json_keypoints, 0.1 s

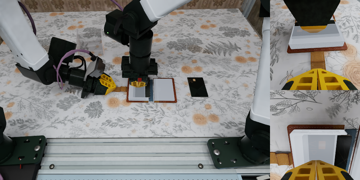R 216 -32 27, 4 5 -100, -2 -100 -5, 0. L 216 53 13, -3 -93 -37, -100 5 -4, 0. Camera -161 -33 457, 63 2 -77, 0 -100 -2
{"right": {"points": [211.6, -38.1, 146.3, 216.1, -22.3, 27.0, 215.7, -42.3, 26.0]}, "left": {"points": [220.3, 164.3, 57.1, 206.3, 53.4, 12.5, 226.3, 52.4, 13.2]}}

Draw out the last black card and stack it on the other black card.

{"right": {"points": [207.1, -53.2, 139.7, 207.4, -43.7, 19.6, 207.0, -63.7, 19.7]}, "left": {"points": [214.4, 167.5, 53.1, 200.3, 58.2, 4.4, 220.3, 57.6, 4.2]}}
